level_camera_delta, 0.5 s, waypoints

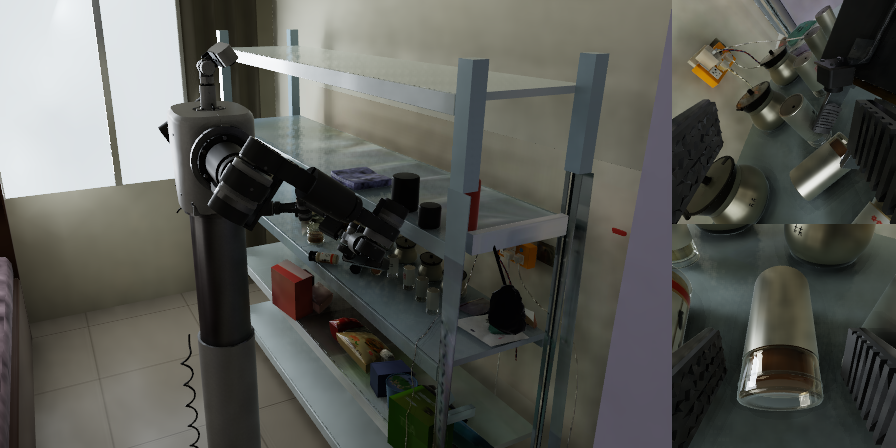R 146 863 1937, 41 51 76, 88 -1 -47, 53. L 89 756 1989, 76 24 -61, -61 60 -52, 58. Camera 904, 0 34 94, 100 0 0

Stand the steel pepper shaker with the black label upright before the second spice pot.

R507517513496500503495 L512506511525511482501
